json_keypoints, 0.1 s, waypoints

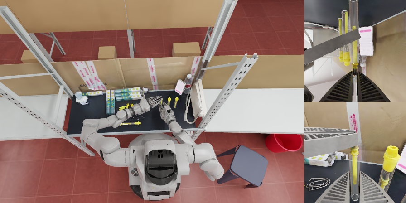R 518 -69 88, 88 24 -42, 26 -97 0, 20. L 518 -59 179, 42 -91 -2, 91 42 4, 8. Camera -173 45 1453, 46 -2 -89, -5 -100 0
{"right": {"points": [412.6, -97.2, 137.7, 512.6, -49.4, 87.5, 523.1, -88.3, 87.6]}, "left": {"points": [467.2, 50.0, 181.8, 530.3, -53.0, 179.9, 504.9, -64.7, 178.8]}}

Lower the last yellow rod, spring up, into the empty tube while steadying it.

{"right": {"points": [413.0, -96.9, 138.2, 513.4, -51.0, 87.7, 522.9, -86.4, 87.7]}, "left": {"points": [467.1, 49.4, 171.9, 527.8, -54.7, 169.8, 507.0, -64.3, 168.9]}}
